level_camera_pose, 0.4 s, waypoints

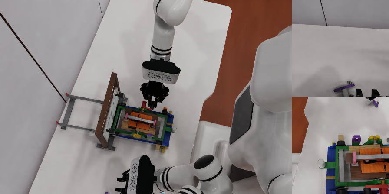R 22 866 325, -10 89 -45, -98 -1 20, 13. L -73 867 68, -66 75 0, 10 9 99, 21. Camera 949, 0 93 37, 100 0 0
R506717331490589455402499520013 L482717267434575500510509599021

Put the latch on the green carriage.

R506717331490589455402499520011 L481723260421561501506507600021
